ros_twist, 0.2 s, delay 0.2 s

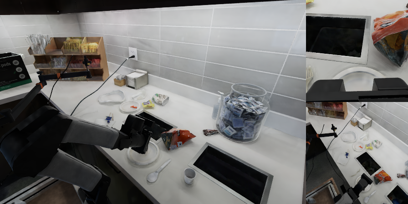R 273 56 18, 73 19 -65, 22 -97 -3, 11. Camera -54 -352 575, 60 63 -49, 72 -69 -2

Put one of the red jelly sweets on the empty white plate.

twist: {linear: {x: -0.028, y: -0.004, z: -0.041}, angular: {x: 0.00, y: 0.09, z: 0.01}}
gripper: {position: 0.007}
